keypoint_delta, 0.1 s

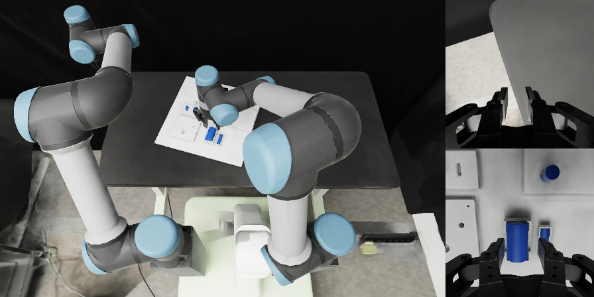R -66 943 596, 0 100 -1, 95 0 -30, 39. L -511 890 830, -1 100 1, 95 1 -30, 21. Camera 1025, -2 89 46, 100 2 0

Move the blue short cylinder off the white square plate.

R538477544507499500492499504 L500500500500500500500500500
